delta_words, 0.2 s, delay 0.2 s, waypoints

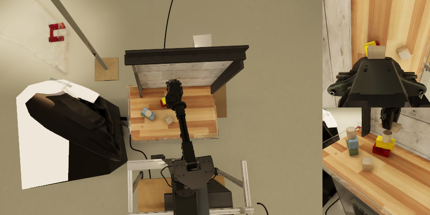R 44 784 168, 1 100 -1, 13 -1 -99, 28. Camera 910, 0 99 16, 100 0 0

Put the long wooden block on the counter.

R up 3 tipaway 1 close 10
